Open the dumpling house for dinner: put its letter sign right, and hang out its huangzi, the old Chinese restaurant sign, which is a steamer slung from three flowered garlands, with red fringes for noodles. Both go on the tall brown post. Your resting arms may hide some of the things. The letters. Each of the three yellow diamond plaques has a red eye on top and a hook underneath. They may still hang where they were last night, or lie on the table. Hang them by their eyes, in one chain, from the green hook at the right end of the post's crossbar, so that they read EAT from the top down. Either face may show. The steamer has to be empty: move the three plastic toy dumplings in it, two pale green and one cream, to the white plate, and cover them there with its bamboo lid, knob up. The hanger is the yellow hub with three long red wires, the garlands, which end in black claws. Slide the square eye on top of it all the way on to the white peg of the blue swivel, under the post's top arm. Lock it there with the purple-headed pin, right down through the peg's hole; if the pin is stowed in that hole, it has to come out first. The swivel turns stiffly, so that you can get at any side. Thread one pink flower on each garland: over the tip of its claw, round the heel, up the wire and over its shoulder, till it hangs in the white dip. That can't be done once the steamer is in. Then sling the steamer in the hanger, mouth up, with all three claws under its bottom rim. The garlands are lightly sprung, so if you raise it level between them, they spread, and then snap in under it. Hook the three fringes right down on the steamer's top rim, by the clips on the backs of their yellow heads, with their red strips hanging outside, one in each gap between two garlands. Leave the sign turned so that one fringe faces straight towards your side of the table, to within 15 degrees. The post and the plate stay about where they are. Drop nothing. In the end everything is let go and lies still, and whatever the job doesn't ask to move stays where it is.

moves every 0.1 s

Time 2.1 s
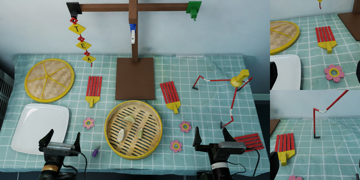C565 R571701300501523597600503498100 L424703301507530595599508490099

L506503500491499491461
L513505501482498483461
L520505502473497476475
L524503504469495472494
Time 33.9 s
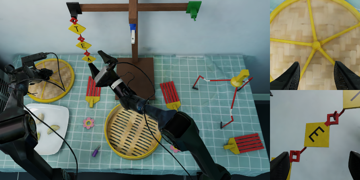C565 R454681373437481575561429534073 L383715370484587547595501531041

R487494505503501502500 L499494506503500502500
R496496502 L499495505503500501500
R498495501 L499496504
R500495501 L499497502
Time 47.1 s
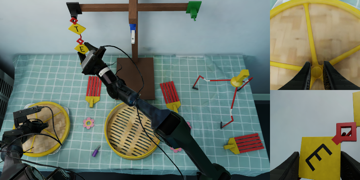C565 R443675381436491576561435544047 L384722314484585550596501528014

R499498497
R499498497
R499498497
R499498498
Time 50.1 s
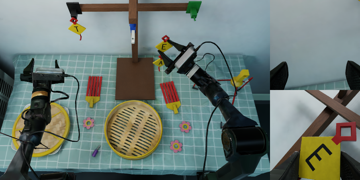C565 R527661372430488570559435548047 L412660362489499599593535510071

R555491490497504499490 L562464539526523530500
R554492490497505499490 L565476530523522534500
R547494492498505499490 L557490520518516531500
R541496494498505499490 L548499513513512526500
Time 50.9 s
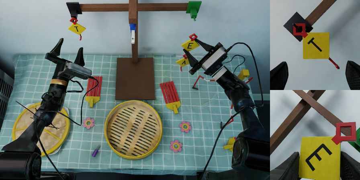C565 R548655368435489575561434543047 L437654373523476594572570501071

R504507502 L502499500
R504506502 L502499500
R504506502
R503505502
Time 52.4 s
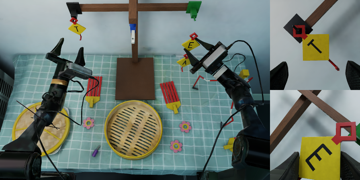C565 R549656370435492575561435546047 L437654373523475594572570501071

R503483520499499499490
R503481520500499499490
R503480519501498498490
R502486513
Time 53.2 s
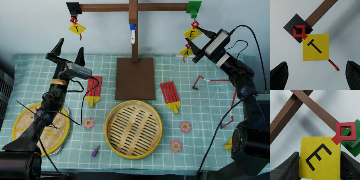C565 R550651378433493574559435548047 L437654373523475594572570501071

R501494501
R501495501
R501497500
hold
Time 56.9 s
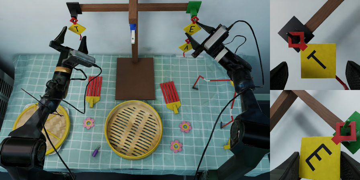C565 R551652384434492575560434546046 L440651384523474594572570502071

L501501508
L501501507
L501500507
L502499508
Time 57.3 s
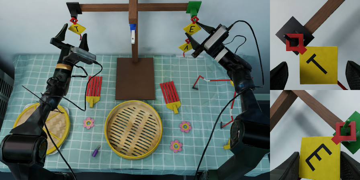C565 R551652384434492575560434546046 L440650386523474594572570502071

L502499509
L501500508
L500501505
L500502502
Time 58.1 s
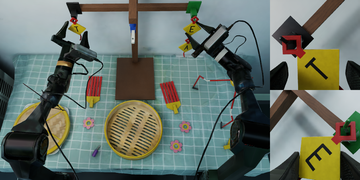C565 R551652384434492575560434546046 L441650389522475594571570502071

hold
L500500500500500500467
L500500500500500500467
L500500500500500500479
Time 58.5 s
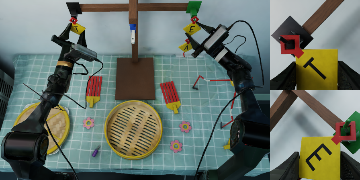C565 R551652384434492575560434546046 L441650389522475594571570502047

L500500500500500500492
L500500500500500500492
L500500500500500500492
L500498500
L500496500
L500494500
L501492499
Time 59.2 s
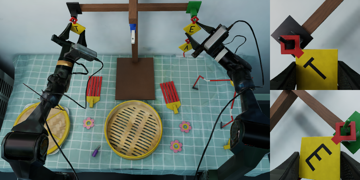C565 R551652384434492575560434546046 L441650389522476594571570501047

L501491499
L501489498
L501489496
L501490494
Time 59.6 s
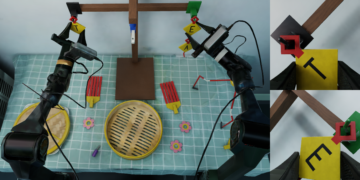C565 R551652384434492575560434546046 L441650389522477595571570501047

L501490492
L501492491
L501494490
L501496489
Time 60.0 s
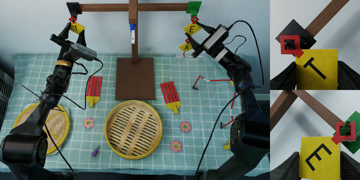C565 R551652384434492575560434546046 L441648388522476595571570501047

L501495488
L501494488
L501493490
L501493490
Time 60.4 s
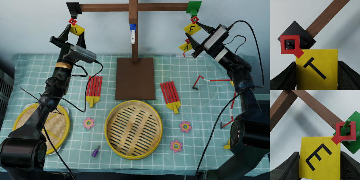C565 R551652384434492575560434546046 L441648385522476595571570501047

L500493489
L500494491
L500494493
L500495496
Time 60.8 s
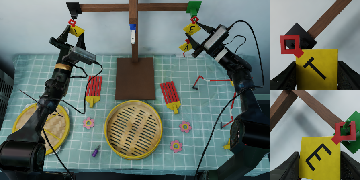C565 R551652384434492575560434546046 L441647384522476594571570501047

L501495496
L501496496
L500496496
L500496497
L500497498
L500498499
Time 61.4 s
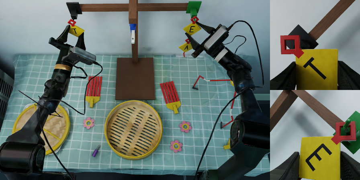C565 R551652384434492575560434546046 L441646383522475594572570501047

hold
hold
hold
R500500500500500500528 L501499490
R500500500500500500528 L501499481
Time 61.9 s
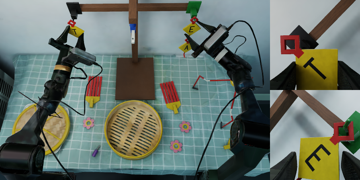C565 R551652384434493575560434546062 L441646381522475594571570501047

R500500500500500500519 L515505478500501498490
L529511481499503497490
L550522487497506497490
L562530490495508497490
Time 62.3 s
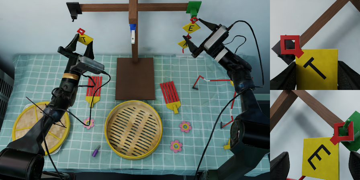C565 R551652384434493575560434546073 L452650374526476593573568497047

R506501491500499500500 L571535495495508499490
R512502482 L574540500494508500490
R516502478 L574542503494507502490
R520500477 L575539504495506503490
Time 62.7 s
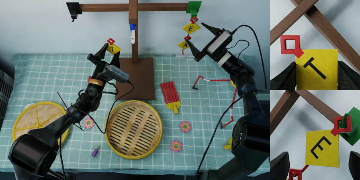C565 R555653380434492575561436547073 L477662373536482592572568485047

R514498484 L575536504497505503490
R507498490 L576536504497504504490
R501498495 L576537503498504504490
R499498496 L576537503498503504490
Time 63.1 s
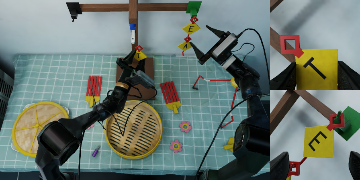C565 R557653378434492575561436547073 L503674373542486590568570479047

R500498496 L575537502499503504490
R500498496 L575537501499503503490
R500498497 L576538500499503503490
R500498498 L576539499499503502490
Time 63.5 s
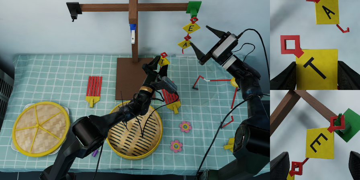C565 R557653377433492574560435547073 L528686372546487588565572477047

L575540497498504501490
L574540496498505500490
L561533495498505499490
L549526495499505498490
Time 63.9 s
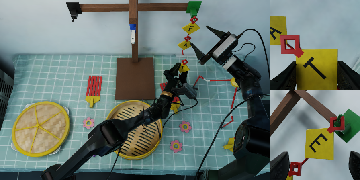C565 R557653377433492574559435547073 L551697370550487586565571473047

L528516497499503498490
L514508499
L505504500
L503503501
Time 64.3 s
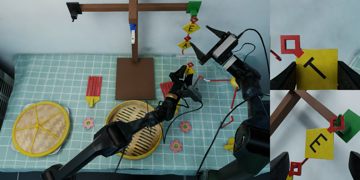C565 R557653377433492574559435547073 L555699369551486585566569472047

L503504501
L503504501
L502504500
L501503500
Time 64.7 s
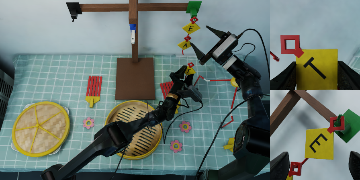C565 R557653377433492574559435547073 L556700369551487585566569471047

hold
hold
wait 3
L495499507500498501490
L490499513500496501490
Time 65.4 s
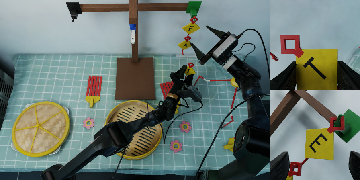C565 R557653377433492574559435547073 L556700370551487585565570471047

L490498512500496501490
L489498513499496500490
L490498512499496500490
L491497511499497500490
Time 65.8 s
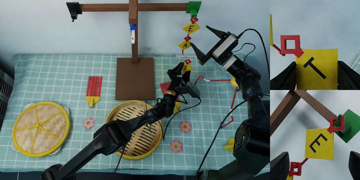C565 R557653377433492574559435547073 L553699374547488587566570474047

L493498509
L494499508500498500490
L494498507500498499490
L494498507500497499490
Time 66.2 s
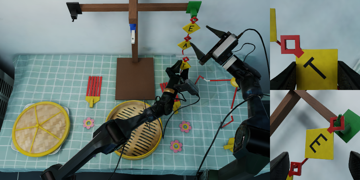C565 R557653377433492574559435547073 L551699376546488588567570475047

L493498508
L493497508
L494497506500498500490
L497498504
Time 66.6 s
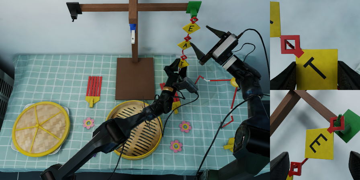C565 R557653377433492574559435547073 L549699379544488589567570476047

L499498502
hold
hold
hold
L500500502
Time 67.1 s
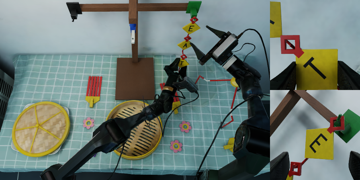C565 R557653377433492574559435547073 L549699379543488589567570477047

L500501504
L499502506
L499503508
L499503508
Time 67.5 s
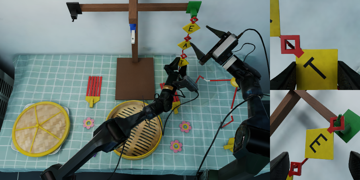C565 R557653377433492574559435547073 L549699381543488589568570477047

L499503508
L499502508
L499502509
L499502509
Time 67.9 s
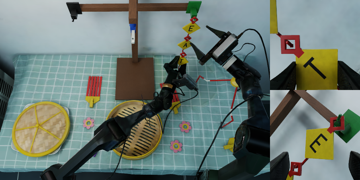C565 R557653377433492574559435547073 L549700383543488589568570477047

L499502509
L499503506
L499503504
L499503502
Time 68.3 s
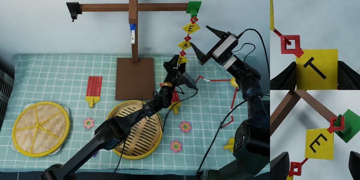C565 R557653377433492574559435547073 L549701385543488589567570477047

L499501502
hold
hold
hold
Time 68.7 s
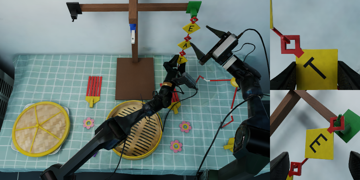C565 R557653377433492574559435547073 L549701385543488589568570477047

hold
R511503491497506497477 L500500500500500500528
R523505481494511495477 L500500500500500500528
R540508467491517494487 L500500500500500500519
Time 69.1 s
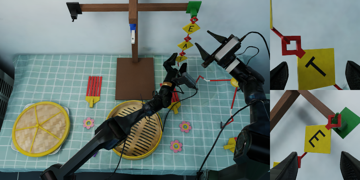C565 R561653372438496578560434544051 L549701385543488589568570477072

R551510458489520495500
R558514453489522499500
R561516452489523502500
R561519451489524506500 L494499488501500498500
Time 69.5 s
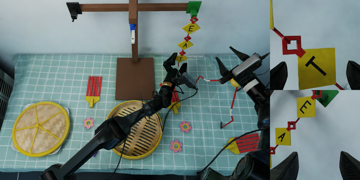C565 R580655355459506591568436536050 L549702385543489590567570476073

R561521450489525510500 L488499476501500497500
R554527453488525520500 L484502464497502499500
R547532457488523528500 L484501459493505502500
R530537467489518537500 L479500452486510504500
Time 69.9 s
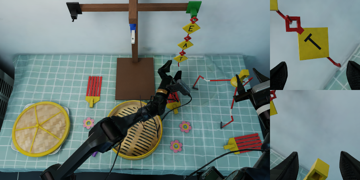C565 R597664339484512598588457520050 L542705376545496589565570470073

R518538474491514541500 L471500450481512505500
R507534482493510537500 L460502443475514506500
R504528487495508532500 L452504438472514507500
R502515493498505520500 L443507436470512508500
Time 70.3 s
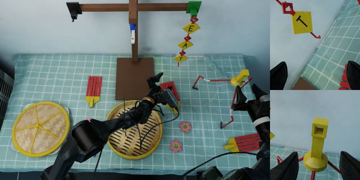C565 R600675332491516598599495510050 L528706357556524579553563443073

R501506497500503511500 L440507435469510508500
R501501500501501505500 L438508435468505506500
L437508434467501505500
L437509434466496503500
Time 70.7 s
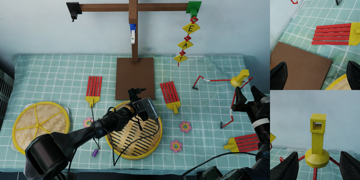C565 R600676332491516598600500509050 L508707337557554562545543422073

L437509433464492502500
L436510433465489503500
L435511433466487504500
R501502500 L433513435470487508500
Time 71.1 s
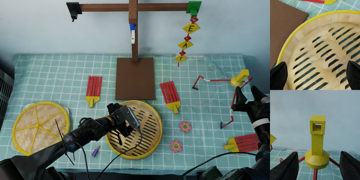C565 R600676332491515598600500509050 L486709317548576544554514417073

R501502500 L433515435472486511500
L434519437473483514500
L433522439474480516500
L436530445475474517500
